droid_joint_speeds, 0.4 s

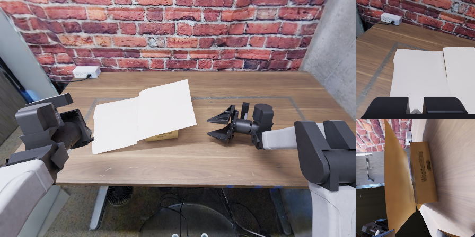R joints 1 133 77 38 -65 77, 483 -69 86, 39 91 -13, -12 -10 -99, 67. L joints 17 75 52 -5 9 -6, 386 336 175, 89 11 -45, 20 -97 16, 0. Camera 28 47 610, 70 1 -72, 1 -100 -1

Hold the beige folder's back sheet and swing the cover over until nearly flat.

[0.00, 0.00, 0.00, 0.00, -0.01, 0.01, 0.08, 0.00, -0.01, 0.00, 0.01, 0.00, 0.00, 1.00]
